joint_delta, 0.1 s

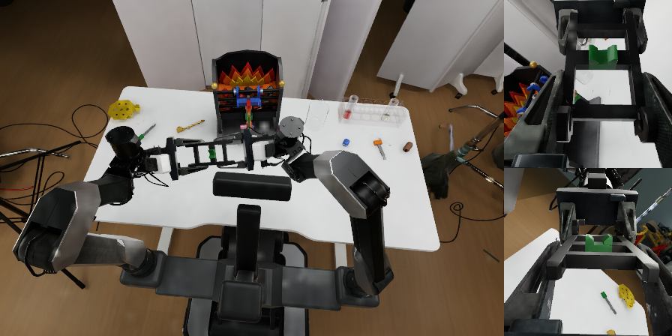R joints 44 120 -64 -66 62 -29, 229 92 288, -28 96 6, 75 18 64, 60. L joints -9 79 -25 -46 -65 46, 222 143 282, 27 -96 -6, -75 -17 -64, 60. Camera -163 -15 902, 50 3 -87, 8 -100 1

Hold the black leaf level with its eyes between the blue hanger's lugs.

R500500500500500500459 L503498498504498501516
